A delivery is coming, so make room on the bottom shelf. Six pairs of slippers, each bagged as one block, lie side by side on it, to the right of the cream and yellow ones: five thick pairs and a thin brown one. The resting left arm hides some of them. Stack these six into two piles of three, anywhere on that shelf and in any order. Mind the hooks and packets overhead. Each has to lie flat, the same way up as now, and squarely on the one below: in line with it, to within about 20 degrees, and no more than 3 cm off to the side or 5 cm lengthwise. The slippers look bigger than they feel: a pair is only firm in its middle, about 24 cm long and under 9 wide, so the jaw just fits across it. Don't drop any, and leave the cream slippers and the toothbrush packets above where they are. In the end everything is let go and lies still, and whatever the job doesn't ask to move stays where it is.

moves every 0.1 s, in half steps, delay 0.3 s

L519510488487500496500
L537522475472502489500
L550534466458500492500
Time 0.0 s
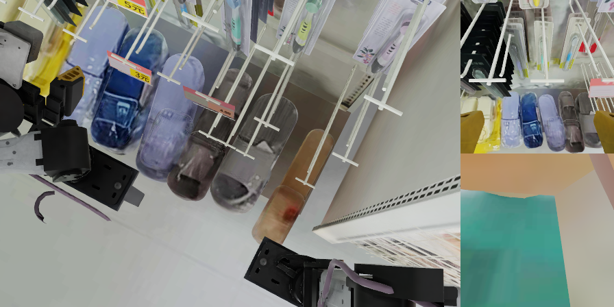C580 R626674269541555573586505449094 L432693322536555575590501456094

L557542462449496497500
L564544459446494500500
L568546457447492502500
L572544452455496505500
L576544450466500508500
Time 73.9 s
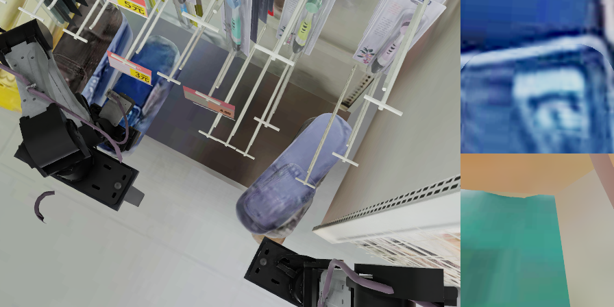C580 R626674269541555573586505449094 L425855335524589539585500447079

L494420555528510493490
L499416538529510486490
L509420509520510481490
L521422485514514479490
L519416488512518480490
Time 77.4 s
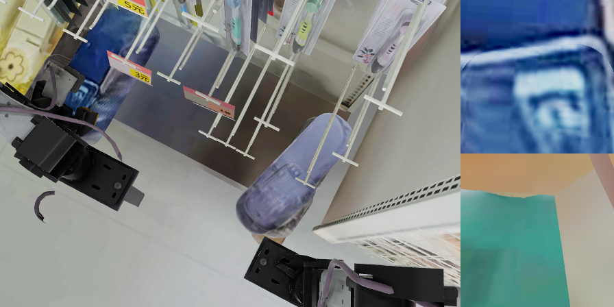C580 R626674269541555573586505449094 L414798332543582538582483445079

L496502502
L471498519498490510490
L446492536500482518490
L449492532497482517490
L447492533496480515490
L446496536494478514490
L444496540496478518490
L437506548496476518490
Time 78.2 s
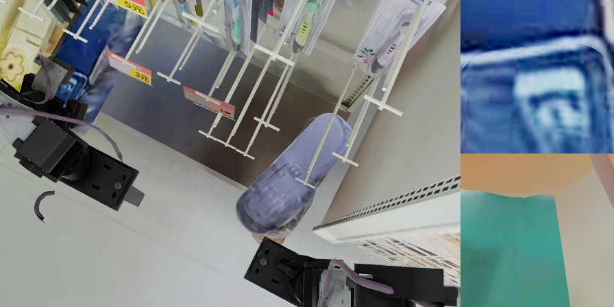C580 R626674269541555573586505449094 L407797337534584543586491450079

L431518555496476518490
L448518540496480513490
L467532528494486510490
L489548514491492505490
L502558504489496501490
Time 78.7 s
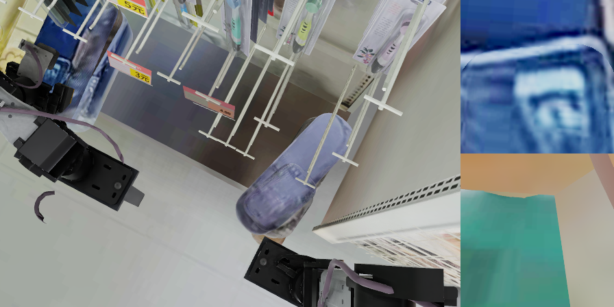C580 R626674269541555573586505449094 L396796345520586547592501460079

L507558496490496498490
L505546484487494500490
L504538478481494503490
L502526481484496504517
L500522487488496504517
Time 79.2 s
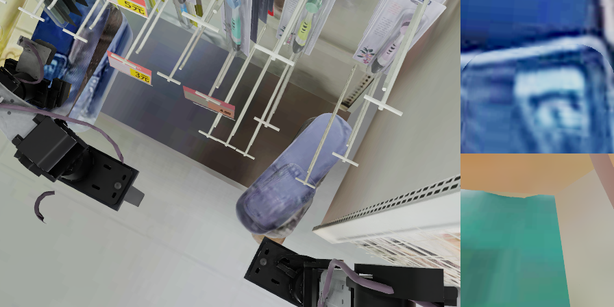C580 R626674269541555573586505449094 L394803348517587546593501463079

L502520490490498503511
L503520487488498504500
L500522487488496504500
L502522486488496504500
L500520469490502503500
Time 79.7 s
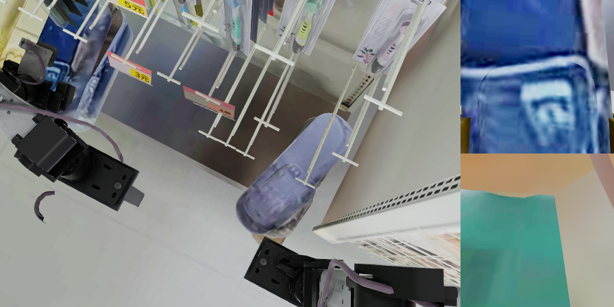C580 R626674269541555573586505449094 L394804347517588544593500464093

L496512453493508504500
L493506441496510502500
L490504431498510501500
L493502423499514498500
L501502414498516496500
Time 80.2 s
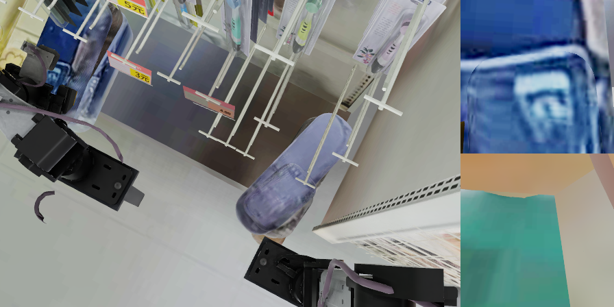C580 R626674269541555573586505449094 L394806344518589542593499463093

L489498416500514500500
L478496426500510504500
L472496440499508507500
L477496463500510509500
L469494471498506510500
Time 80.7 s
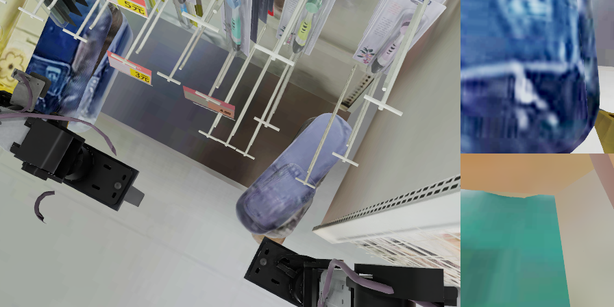C580 R626674269541555573586505449094 L392806328522590538592493462093

L462494474499502512500
L457492472497498513500
L457492477497498513500
L462490479496498511500
L469492482498498510500
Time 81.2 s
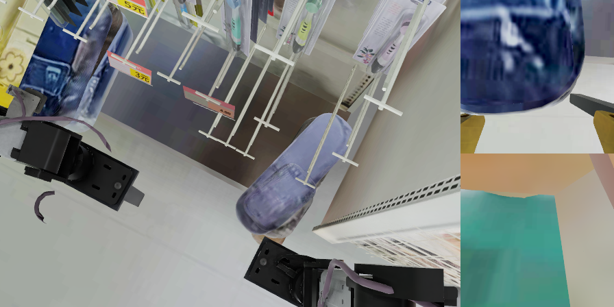C580 R626674269541555573586505449094 L390806321523589539592493462093

L473486496504500507500
L474478506508500507500
L475480508509500509500
L477482507506500508500
L483486502505500506500
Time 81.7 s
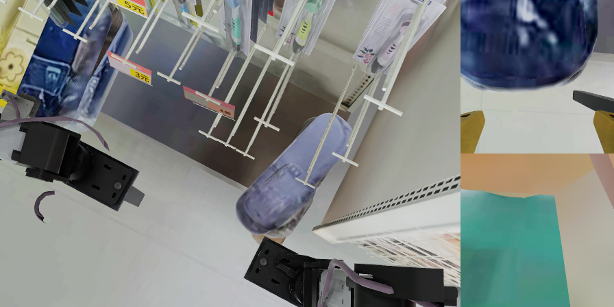C580 R626674269541555573586505449094 L387805319521590539593494464093

L483488502504500507500
L483488502503500505500
L484488499503500505500
L487490500
L495496498
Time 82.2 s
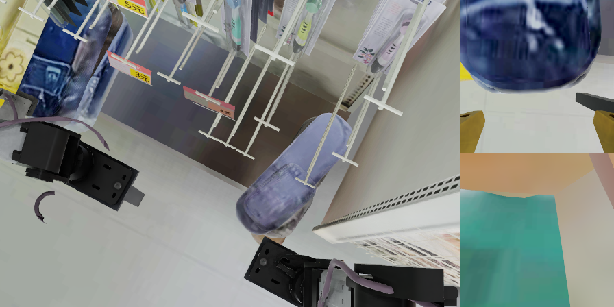C580 R626674269541555573586505449094 L386804320520589541593496463093

hold
hold
hold
hold
hold
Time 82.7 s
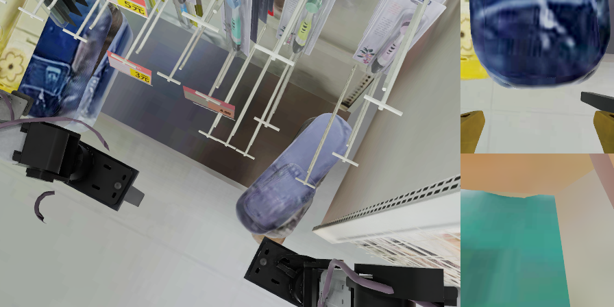C580 R626674269541555573586505449094 L384803320517589542593499463093

hold
hold
hold
hold
hold
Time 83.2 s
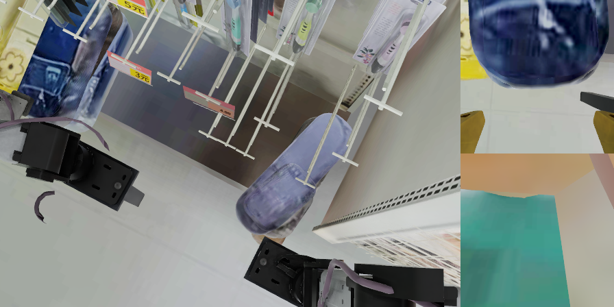C580 R626674269541555573586505449094 L384803320518589542593499463093

hold
hold
hold
hold
hold
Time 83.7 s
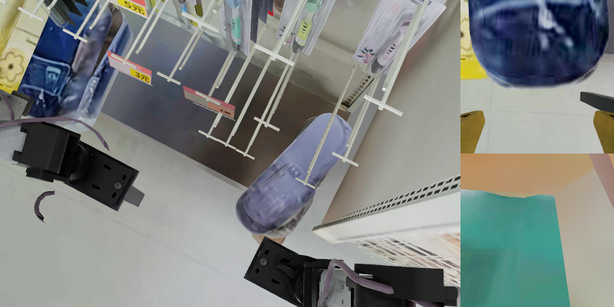C580 R626674269541555573586505449094 L384803320518589542593499463093

done
